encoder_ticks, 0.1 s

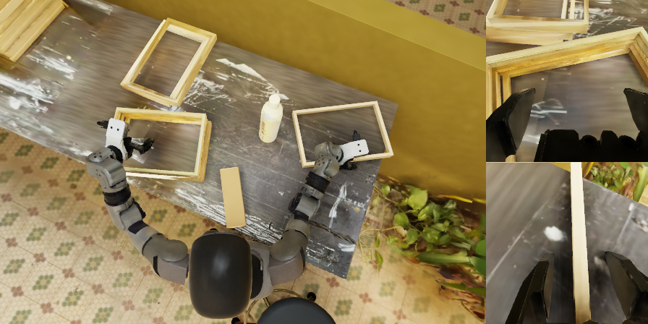R joints -57 -25 -38 38 38 36 -75, 326 -410 11, 7 -73 -68, -99 -12 2, 46. L joints -58 60 7 11 6 76 -75, 365 278 146, 72 -31 -62, -37 -93 3, 81. Camera 30 -41 917, 31 1 -95, 0 -100 -1
1405,1769,1621,2483,2480,2459,1191,46,1383,2735,2133,2170,2116,2918,1199,81

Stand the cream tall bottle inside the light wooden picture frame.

1372,1767,1630,2430,2497,2532,1149,47,1383,2735,2133,2170,2116,2918,1199,81
